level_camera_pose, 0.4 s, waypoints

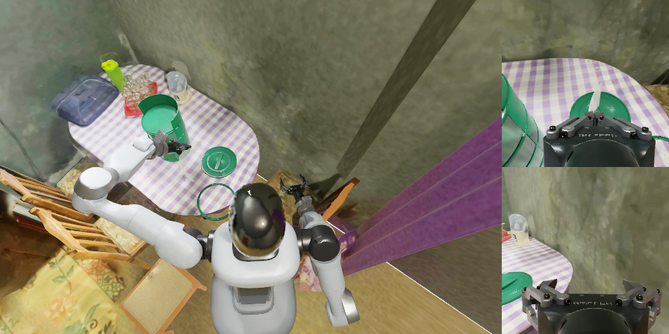R 212 1244 618, -21 27 94, 98 3 21, 102. L -312 1188 759, 51 71 49, 70 -1 -71, 3. Camera 1470, 1 88 47, 100 -1 0
R553811405479527594598503521102 L422797440551571549570499429003

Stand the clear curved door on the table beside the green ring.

L428831425564571530543499410000
